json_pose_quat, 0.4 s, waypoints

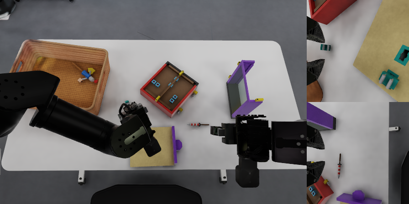R 354 -242 157, 34 1 -94, -4 100 0, 25. L 446 77 61, 46 22 -86, -51 86 -5, 34. Camera 146 -6 872, 39 -1 -92, 2 -100 2
{"right": {"position": [0.354, -0.242, 0.157], "rotation": [0.172, -0.019, 0.985, 0.002], "gripper": 0.025}, "left": {"position": [0.446, 0.077, 0.061], "rotation": [0.258, -0.263, 0.929, 0.043], "gripper": 0.034}}

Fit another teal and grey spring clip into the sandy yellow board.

{"left": {"position": [0.461, 0.079, 0.062], "rotation": [0.297, -0.206, 0.930, 0.065], "gripper": 0.035}}
